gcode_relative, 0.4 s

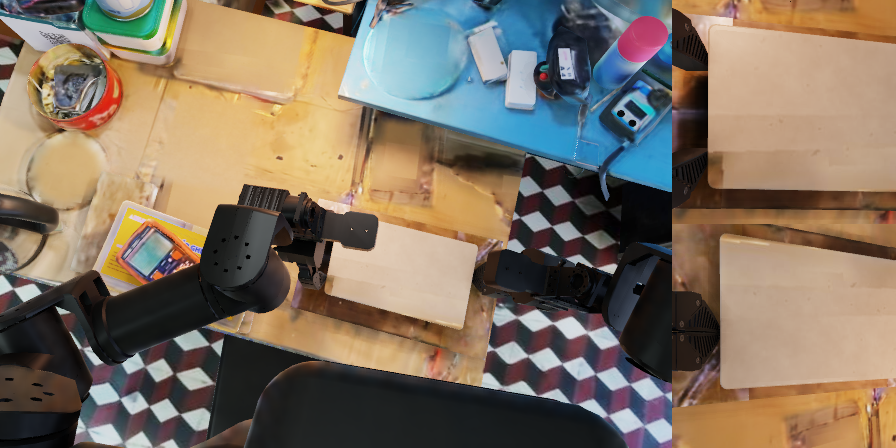R 255 -192 56, 4 34 -94, 100 -8 1, 0. L 257 77 48, -1 -18 -98, -100 4 1, 73. Camera 153 40 921, 18 3 -98, 16 -99 0

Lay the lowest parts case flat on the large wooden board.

T1 G91 G1 X-2.0 Y-1.7 Z-5.8 A0.2 B0.1 C0.3 S0.0
T2 G91 G1 X-3.2 Y-1.7 Z-5.8 A0.0 B0.0 C0.0 S72.5
